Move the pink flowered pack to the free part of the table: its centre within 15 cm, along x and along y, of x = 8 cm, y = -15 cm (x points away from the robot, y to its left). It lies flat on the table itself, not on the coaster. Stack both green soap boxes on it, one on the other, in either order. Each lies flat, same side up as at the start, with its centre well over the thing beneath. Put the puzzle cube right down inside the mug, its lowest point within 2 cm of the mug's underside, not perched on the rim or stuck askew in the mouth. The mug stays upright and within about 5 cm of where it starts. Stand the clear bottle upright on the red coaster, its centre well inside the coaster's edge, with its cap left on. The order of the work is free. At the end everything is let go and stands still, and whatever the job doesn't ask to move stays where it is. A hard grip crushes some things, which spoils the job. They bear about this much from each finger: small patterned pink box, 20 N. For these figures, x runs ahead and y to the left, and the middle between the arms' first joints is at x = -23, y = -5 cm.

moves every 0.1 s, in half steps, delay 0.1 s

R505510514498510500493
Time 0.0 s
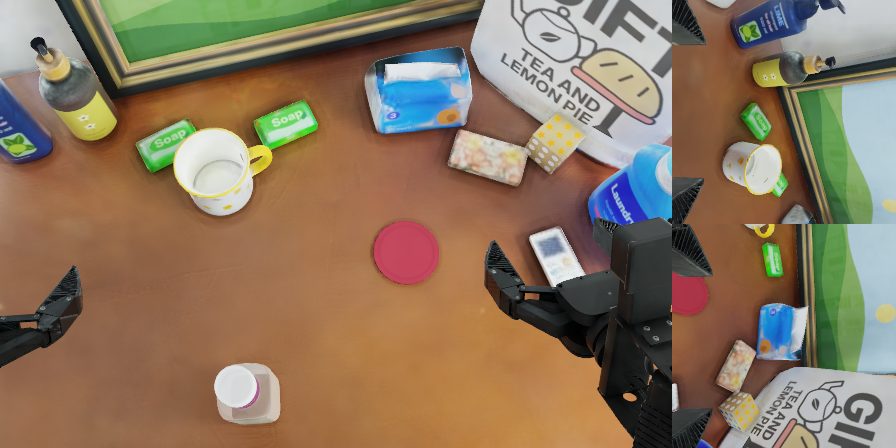C571 R553665305479559578597503524108e594649188 L420667297518559579598498479108e434654177

R512522529498522498493
R515536553496538500488e441540553
R518548569492548500490e424544572
R515554581492554502487
R513554585494556504490
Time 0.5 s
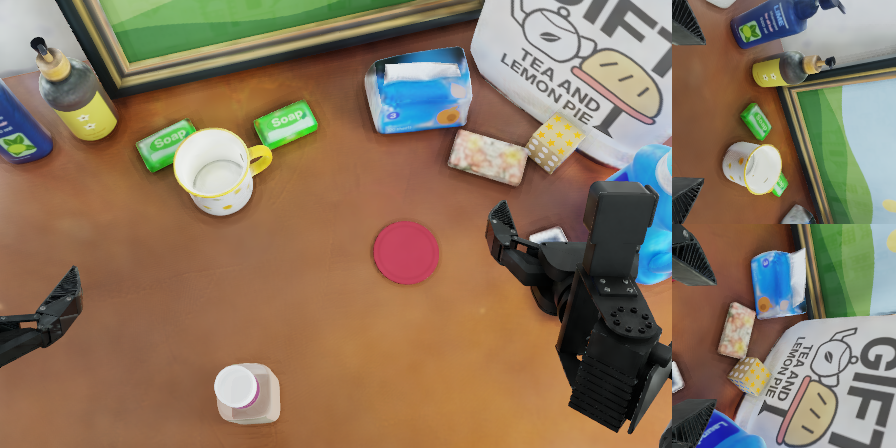C571 R561675318511563576599499486094e580656201 L420667297518559579598498479108e434654177

R511558585492556506487e413520591
R515556585492558506491e442506603
R517552585494556504488
R515552581494552504492
R510538563496538504495e491484592
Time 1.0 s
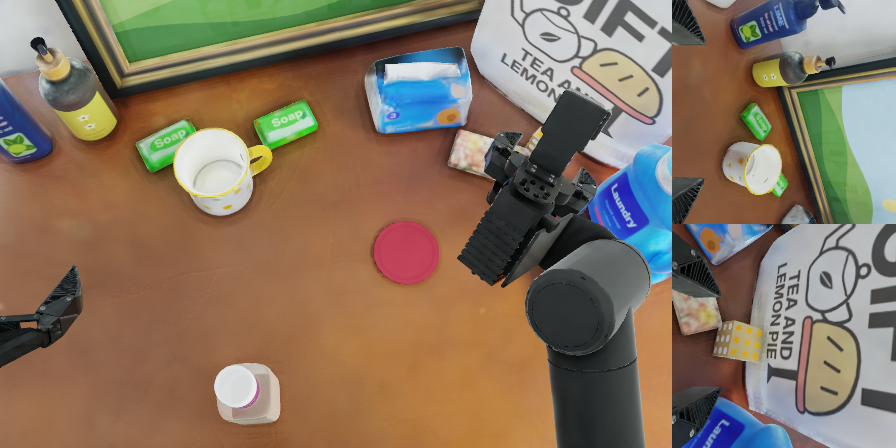C571 R568691337545569556578500438078e564659222 L420667297518559579598498479108e434654177

R507524546498526504500e500484570
R506510526500514502500
R499500512
R498498502
hold
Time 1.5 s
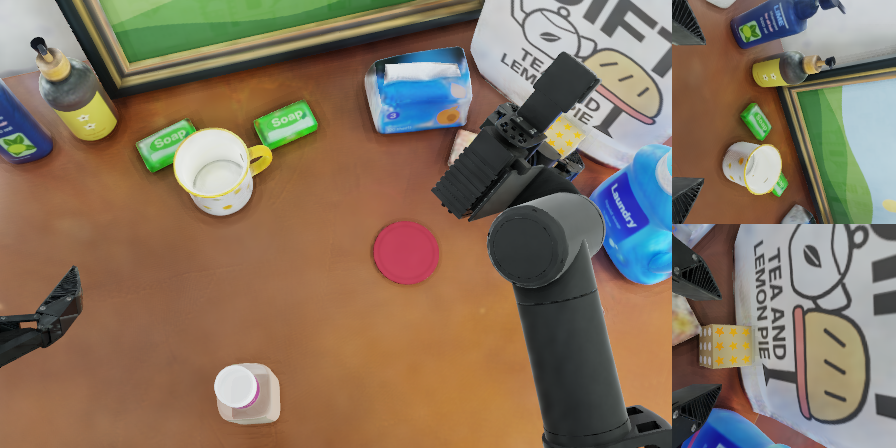C571 R569694343550571550570501429076e563657233 L420667297518559579598498479108e434654177

hold
R509514513
R521530523
R536542530
R542546534e546486535
R534536528e548486533
